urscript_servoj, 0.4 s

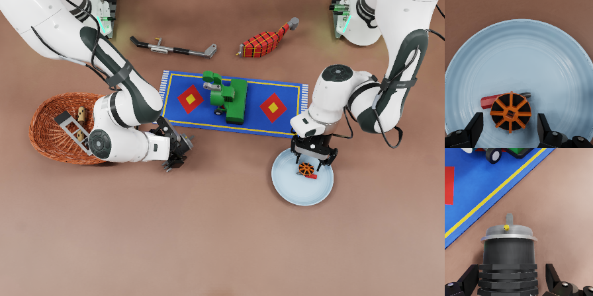R joints 12 39 18 -107 25 137 -119, 489 -146 26, -28 39 -88, 80 60 1, 80. L joints -30 26 9 -130 56 176 -54, 541 283 36, 39 -3 -92, -40 -90 -14, 65. Camera 844 27 1039, -33 -2 -94, -2 100 -2
servoj([0.2117, 0.6821, 0.3121, -1.8668, 0.4411, 2.3958, -2.0736]) # right
rq_move(25) # right
servoj([-0.5218, 0.4577, 0.1598, -2.2648, 0.9813, 3.0643, -0.9409]) # left
rq_move(68) # left

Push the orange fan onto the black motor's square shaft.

servoj([0.2145, 0.6796, 0.3073, -1.8703, 0.4329, 2.3963, -2.0701]) # right
rq_move(26) # right
servoj([-0.5242, 0.5057, 0.1645, -2.2228, 0.9879, 3.0724, -0.9282]) # left
rq_move(66) # left
